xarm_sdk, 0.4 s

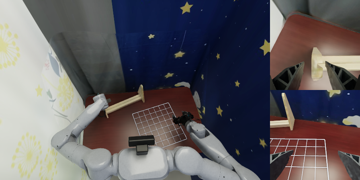R 356 -309 194, 80 20 -57, 24 -97 0, 78. L 493 266 156, 41 16 -90, 37 -93 0, 36. Camera -111 34 1286, 54 -3 -84, -7 -100 -1
right.set_servo_cartesian([355.7, -308.9, 193.6, 179.9, -55.2, 14.2])
right.set_gripper_position(850)
left.set_servo_cartesian([493.4, 266.1, 155.8, 179.9, -26.3, 21.9])
left.set_gripper_position(392)

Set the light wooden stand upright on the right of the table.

left.set_servo_cartesian([496.7, 266.4, 138.6, 179.9, -26.1, 21.9])
left.set_gripper_position(385)
